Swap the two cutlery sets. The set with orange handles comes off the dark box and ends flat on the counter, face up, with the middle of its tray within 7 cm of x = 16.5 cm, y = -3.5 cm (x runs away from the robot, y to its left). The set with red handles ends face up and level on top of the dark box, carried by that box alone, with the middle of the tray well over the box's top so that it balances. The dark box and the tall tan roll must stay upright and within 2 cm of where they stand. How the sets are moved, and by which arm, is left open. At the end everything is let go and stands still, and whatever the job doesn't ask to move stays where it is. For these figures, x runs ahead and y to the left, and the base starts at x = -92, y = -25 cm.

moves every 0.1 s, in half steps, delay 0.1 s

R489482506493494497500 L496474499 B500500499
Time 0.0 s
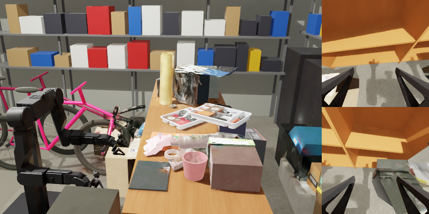C520 R412776621581554478486482403099e294751632 L433773758585552498487516402099e317751781

R477464511487490494500 L493446497498502498500
R460446516479484491500 L493408493497504492500
R454438521474480490500 L491394495495504493500
R451424523470478488500 L490380497495504493500
R449416525470476486500 L488370502497504492500
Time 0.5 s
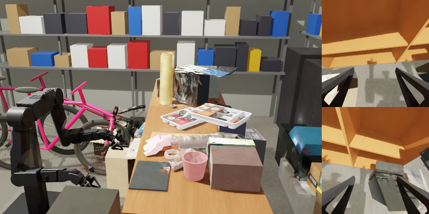C520 R404767625586548480495470405099e286750628 L430759755584554494485512402099e318751781

R448412530469474484500 L492364499496506488500
R445414528468474486500 L496362499496504486500
R448418530472476486500 L492366499496504488500
R451418527472478486500 L489364495497504490500
R450420529472476486500 L490360499496504488500
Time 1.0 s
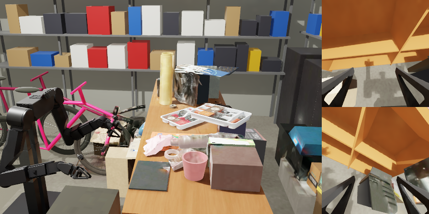C520 R392748631593535489510447416099e273743617 L426732753584552488481508402099e324749782

R446418532470474486500 L492358497496504488500
R444418532468474486500 L488370500497504490500
R444416534470474486500 L489372495496504488500
R446418532472476486500 L488374500497502490500
R448420530472476486500 L487370496497504490500e597406599
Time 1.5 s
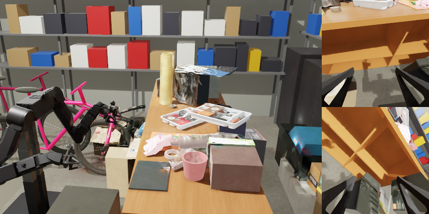C520 R380730639597524502519427435099e264733605 L423704750585550482477504403099e341741785

R448420530472476488500 L488370498496504488500e602330689
R445416526470476486500 L482382503515506490500
R446410530469476484500 L481386495511506492500
R446412534469478484500 L479382479503510492500
R453406537471480482500 L480382485505508491500
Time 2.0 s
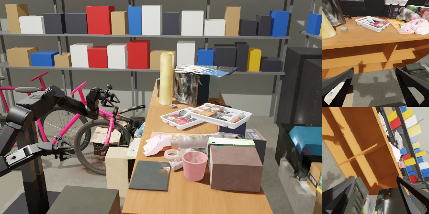C520 R367712646597517517523412458099e261717591 L420673748586545476474497403099e363703814

R457440540475482483500e606318368 L478382491505506493500e525330535
R468484541475478497500e579368418 L487428496503502493500e507390523
R487494520495492505500 L494474503
R501478504 L497512505505500503500
R501476506493494497500e483490507 L498510502e484464518
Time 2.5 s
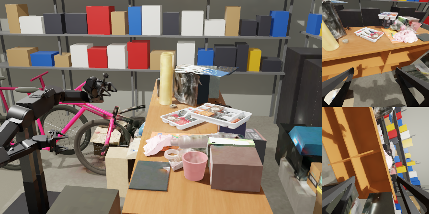C520 R360701651597512522518406470099e276692573 L417654746587540472470499405099e369674820

R499476504496496499500e498476498 L499510504e483456521
R486468512501502492500e547456491 L488460504506500501500e494426513
R489466520484490490500 L487440496
R494476513496494501500 L493450497501502494500
R498478502 L498494500e488456512
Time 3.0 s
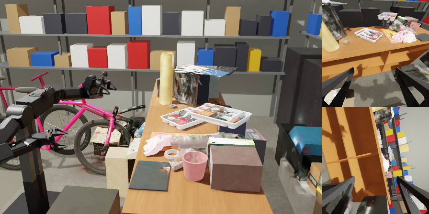C520 R359698654596509525515404477099e285683570 L416651745587541472469499405099e367666823

R500474502 L498504500e486454514
R500474502e500476500 L495496509505498503500e486452514
R500470502 L497480508
R487470520491494491500 L489448496502504500500
R487476522491494493500 L490454497e497440505
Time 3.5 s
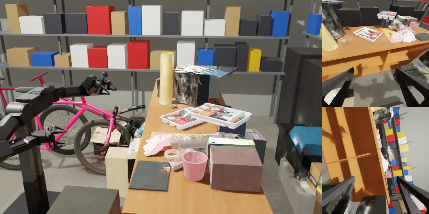C520 R358694654596508526514403479099e285679570 L416651744586543471468499405099e366660824

R492480513e536468497 L494456499e493442507
R498472502e537454493 L497482505e491454507
R504462501495496495500 L497488507
R500472500 L497492508
R500472502 L497494507
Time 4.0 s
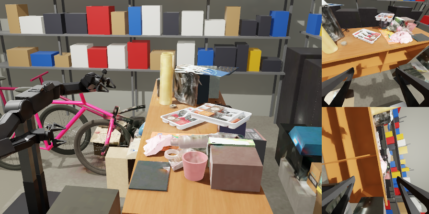C520 R357691656596508527514403480099e289675570 L415646743586541469467499406099e366652824

R500474502 L499500506
R487474520490494489500 L490460497502502502500e498450500
R487478520491494491500e546474499 L489454496e498450500
R492488511e544470500 L495454497499502492500
R505470505 L500488498
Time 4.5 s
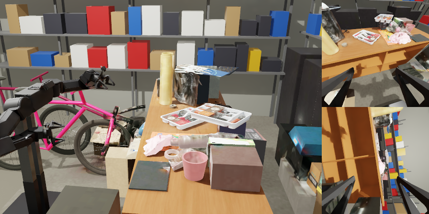C520 R355688659596506528511402484099e292672570 L414640743585541469466499406099e365646825

R500482498 L498506500
R502478500
R502478500
R502480500 Le496478503
R488480518491494491500 L491454491500502500500e503452495
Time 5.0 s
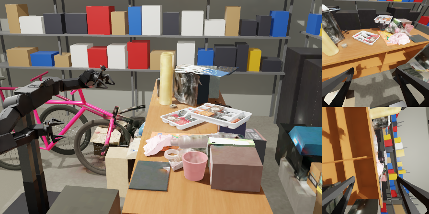C520 R355684659595506529511402484099e295667570 L414640742585542468465499406099e365643825

R488480518488494490500 L489450492
R494484511e539476502 L499454490497502490500
R499482504e536470501 L501482492
R505470507 L499492492
R502478502 L499496492
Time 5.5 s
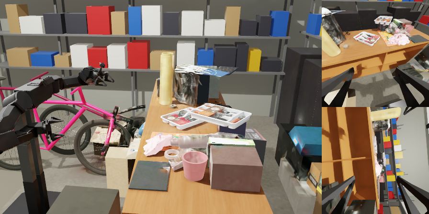C520 R353681661595505531509401489099e301663570 L413635743585542469465500406099e365638825

R500476502 L499498492e500482500
R500474502 L499492494e500478500
R488480518491496493500 L490458487500506502500
R490478518491496493500 L492456489
R494480515e497494505 L499458492497502494500
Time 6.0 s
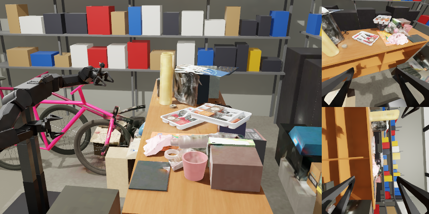C520 R352678662595502531505400493099e302661570 L412634741584543467464500407099e365635825

R501474504e490480501 L501478496
R500472502 L499484496
R503470504e500474500 L499490494e502482498
R503472504 L499486494
R491480520495494495500e531488508 L492452487500504498500e507462493
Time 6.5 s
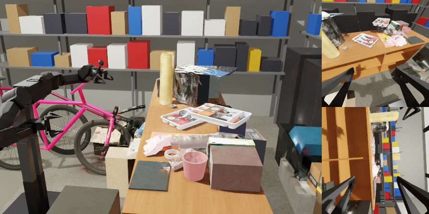C520 R351676663595503532506400493099e301659571 L411631741585541466463500407099e365632825

R489480520495494495500e529488508 L492452489
R496472517499494494500 L499458490497502492500
R503474504 L501494492
R503476504 L499502490
R503474504 L499500492
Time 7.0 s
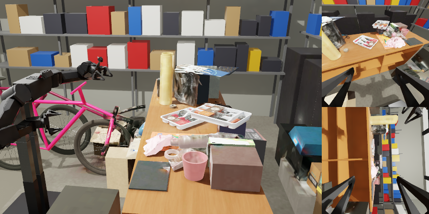C520 R350673665594503534505400496099e304657571 L411625741585540466463500407099e365627825

R503474504 L499500492
R494478515495496493500 L494474489500504500500
R494478515495496493500 L495476491
R496480511 L497476492
R499478504 L500486498
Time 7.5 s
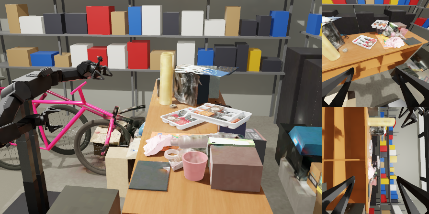C520 R349668666594500535501400498099e305655572 L410624740584541465462500408099e366624824

R498482502 L499492496
R490488514495496497500 L495472493498502500500
R492490513495496497500e515494506 L493474493
R496486511e515490506 L497476494
R503476506 L499488496
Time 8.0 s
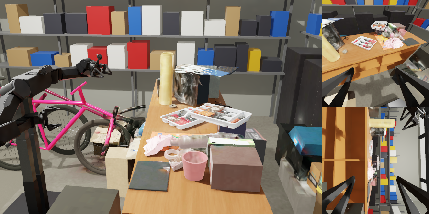C520 R348667667593502536502400500099e306653573 L409620739584541464461500408099e366621824

R503474504 L498496498
R503478504 L498496500
R505484503
R505488505
R503490506
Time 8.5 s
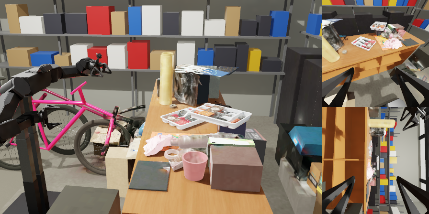C520 R348664667593502535502400501099e307650573 L409619738584540464460500408099e366619824

R503492506e494502501
R503492506e486504500
hold
hold
R503494504e494500499
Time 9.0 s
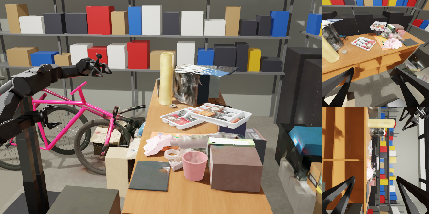C520 R348664668593501536501400500099e308650573 L409619738584540463460500408099e366619824

R500496502e484502498
Re482504499
R497504496
hold
hold
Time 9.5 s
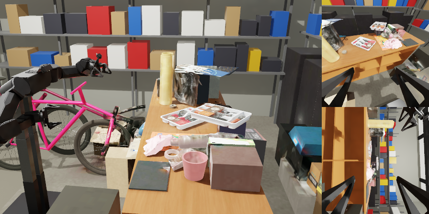C520 R348664668593501536501400500099e308650573 L409619738584540463460500408099e366619824

R502496500e490498497
Re488500498
Re488500498
B505500499
B510500498
B515500497
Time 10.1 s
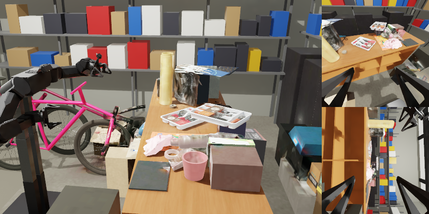C520 R348664668593501536501400500099e309650573 L409619738584540463460500408099e367619824

B519500497
B520501497
B521501498
B521501498
B521501498
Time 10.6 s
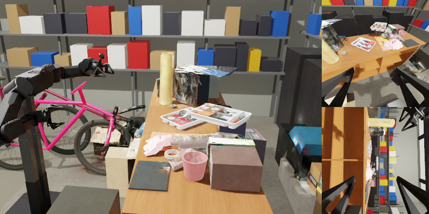C520 R353664667593501536501400501099e315649572 L414619737584540463460500408099e372619823

B521501497
B521501497
B521502497
B520502496
B520502496
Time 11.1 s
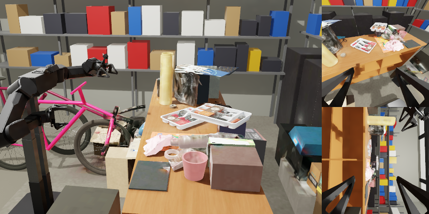C520 R359664666593501536501400500099e320650571 L421619736584540463460500409099e378619822

B520502496
B521501497
B521501497
B521501497
B521501497
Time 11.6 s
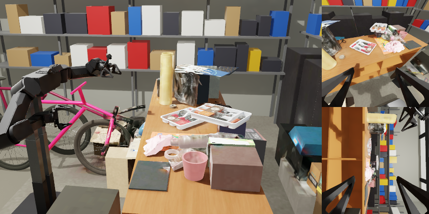C520 R365664665594501535501400500099e325650570 L427619734583540462459500409099e385619820

B521501497
B521502497
B521502497
B521502497
B520502497
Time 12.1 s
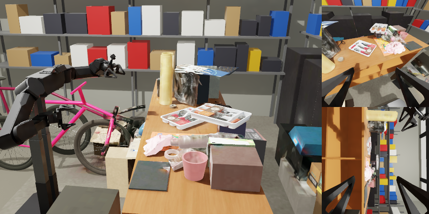C520 R371664663594501534501400500099e330650569 L433619732583540461458500409099e393619819

B520501497
B520501496
B520501496
B521501497
B521501497
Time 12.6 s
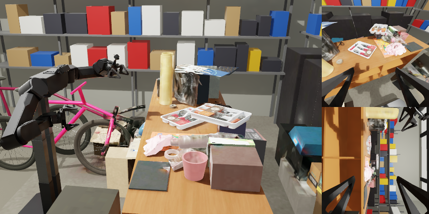C520 R377664662594501533501400500099e335650568 L440619730583540461457500410099e400619817

B521501497
B521501497
B521501497
B521501497
B521501497
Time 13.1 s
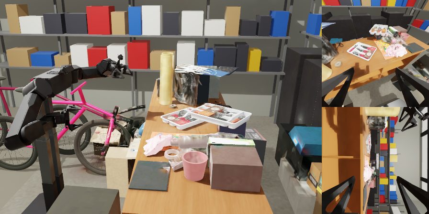C520 R383664660595501533501400500099e341650567 L446619728583540460457500410099e407619815

B521501497
B521501496
B520501496
B520501496
B520501497
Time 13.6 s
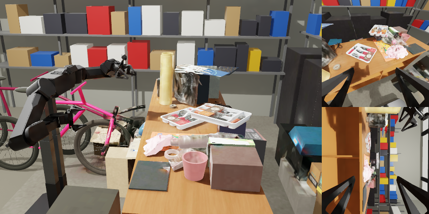C520 R389664659595501532501400500099e346650566 L453619726582540459456500410099e414619814

B521501497
B521501497
B521501497
B521501497
B521501497
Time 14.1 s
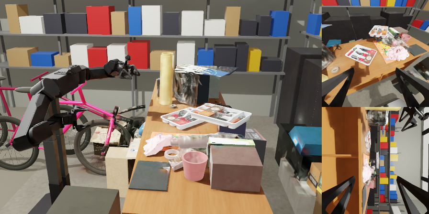C520 R394664657595501531501400500099e351650565 L459619724582540459455500411099e421619812

B521501497
B521500497
B521500496
B520500497
B520500497
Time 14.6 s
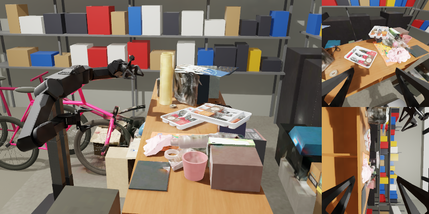C520 R400664656595501530501400500099e356650563 L465619722582540458455500411099e428619810

B520500497
B521500497
B521500496
B521500497
B521500497
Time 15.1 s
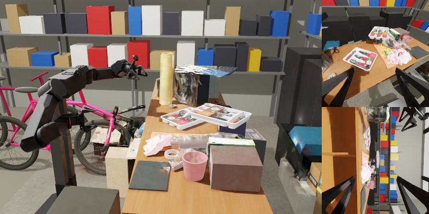C520 R406664654595501530501400500099e361650562 L471619720581540458454500411099e435619808

B521500497
B521500497
B521500496
B521500496
B521500497
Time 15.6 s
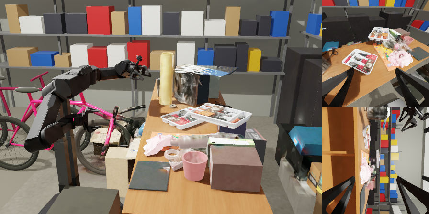C520 R412664652596501529501400500099e366650561 L478619718581540457453500412099e442619807

B520500497
B520500497
B520500497
B521500497
B521500497
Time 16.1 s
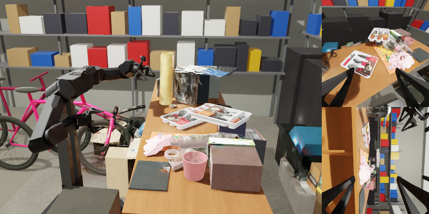C520 R417664651596501528501400500099e371650559 L484619715581540456453500412099e448619804

B521500497
B521500496
B521500496
B521500497
B521500497
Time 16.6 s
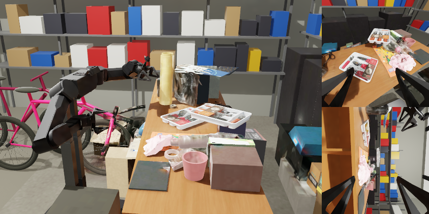C520 R423664649596501527501400500099e376650558 L490619713580540456452500412099e455619802

B521500497
B521500497
B520500497
B520500497
B520500496
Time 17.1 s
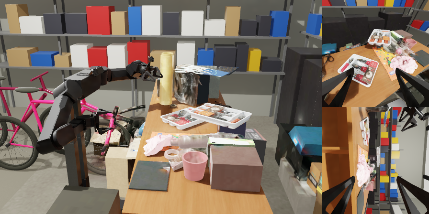C520 R429664647596501527501400500099e381650556 L496619711580540455451500413099e462619800

B521500496
B521500497
B521500497
B521500497
B516500498
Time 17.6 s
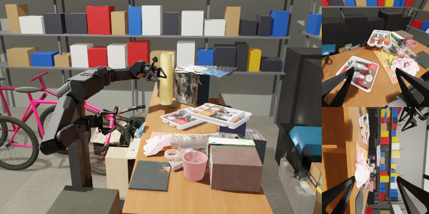C520 R434664645597501526501400500099e386650555 L503619708580540454450500413099e469619798

B511500499
B506500499
hold
hold
hold
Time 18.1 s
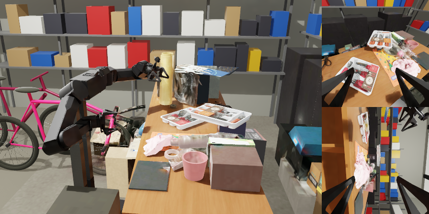C520 R437664644597501526501400500099e389650554 L506619707579540454450500413099e472620797

hold
L521514503503500503500
L543530507504498507500
L563546519504494514500
Re515492500 L568540523503492512500
Re516492500 L560532524503492510500
R501496502 L559532520503492510500
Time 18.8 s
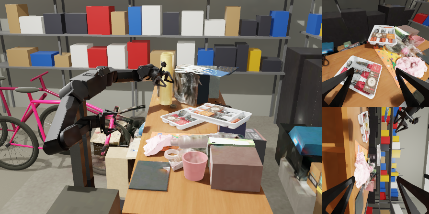C520 R437664644597501525501400500099e389649554 L515628707576547455449501414099e471625799

L563534521503492510500
L570542523504492514500
L548528518503494510500
L548526518502494508500e501518496
L553534513503496510500e504522493
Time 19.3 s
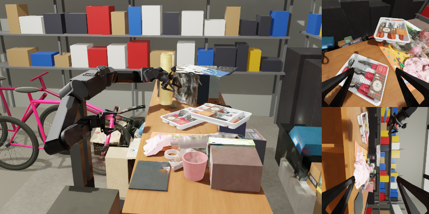C520 R437664644597501526501400500099e390649554 L527637710574554459451500413099e471628799

L565542518503492510500
L565538510503494510500
L562540508503496512500
L565546512504496514500
L546534509503496510500
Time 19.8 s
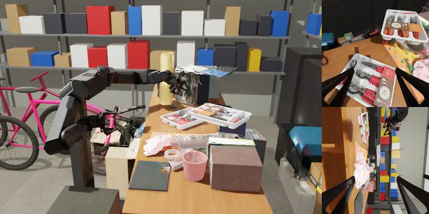C520 R437664644597501526501400500099e391649554 L541645713571560463453500412099e472631797

L546536509503496510500
L551542505503498512500
L565552510504494514500
L546534509503496510500
L544532509503496510500
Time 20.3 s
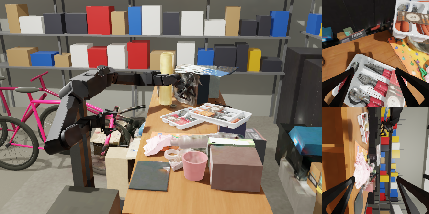C520 R437664644597501526501400500099e391649554 L553655715567567467455500411099e476633792

L552534509504496509500
L560542507503496512500e523514463
L562536508503496510500e525512460
L566536514503494510500
L569542517505492511500
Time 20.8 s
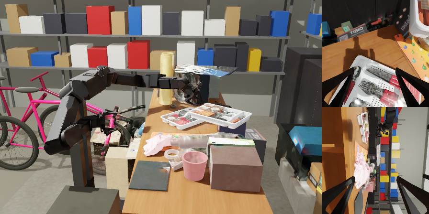C520 R437664644597501526501400500099e391649554 L565665716561573469455500411099e480635786

L549524512502492506500
L546516509502494506500
L544518509503498505500
L550522508503496505500
L539518508503496505500
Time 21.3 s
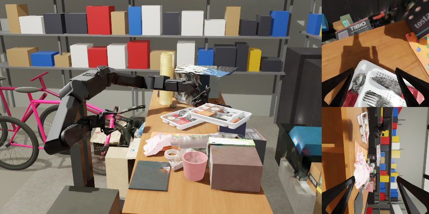C520 R437664644597501526501400500099e391649554 L576673719556578473457499410099e485635777

L525506508
L522498505
L521500501501498502500
L522502498
L520498497
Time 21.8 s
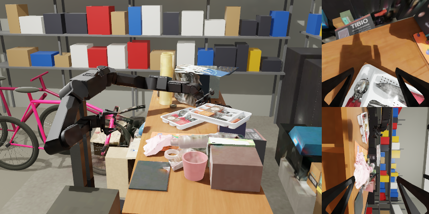C520 R437664644597501526501400500099e391649554 L581678720554580475459499409099e487634772

L516498500501500502500
L517498502
L518496499502498499500
L515496496
L509494496
